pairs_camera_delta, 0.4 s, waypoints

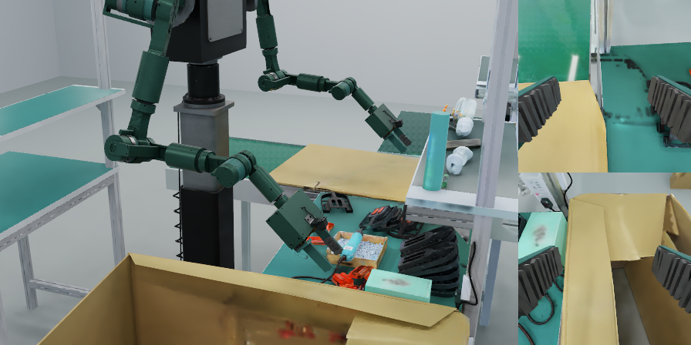R 166 194 1420, 67 74 -3, -39 31 -87, 80. L 524 -99 2214, 67 75 -4, -40 31 -86, 80. Base. Camera 891, 0 -94 -34

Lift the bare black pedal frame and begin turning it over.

R: position x=+0 y=+0 z=+0 rotation rx=+0.0 ry=+0.0 rz=+0.0 | L: position x=+0 y=+0 z=+0 | base forward=+15 left=+7 turn_left=+0.0
